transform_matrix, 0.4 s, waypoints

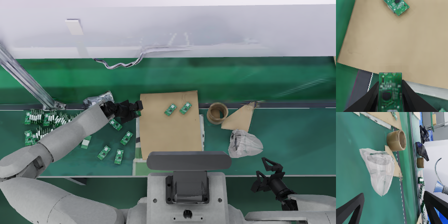R 258 -355 170, 81 34 -47, 53 -10 84, 84. L 538 214 63, 23 -52 -82, -96 -25 -11, 31. Camera 32 43 1345, 37 1 -93, 1 -100 0
right matrix: -0.242 0.529 0.813 0.258 0.934 -0.101 0.343 -0.355 0.264 0.842 -0.470 0.170; gripper: 0.084
left matrix: 0.148 -0.961 0.233 0.538 -0.814 -0.253 -0.523 0.214 0.561 -0.112 -0.820 0.063; gripper: 0.031

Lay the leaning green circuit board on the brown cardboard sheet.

right matrix: -0.247 0.531 0.811 0.256 0.932 -0.099 0.349 -0.355 0.265 0.842 -0.470 0.168; gripper: 0.085
left matrix: 0.416 -0.850 0.323 0.558 -0.728 -0.524 -0.443 0.177 0.546 -0.051 -0.836 0.061; gripper: 0.018
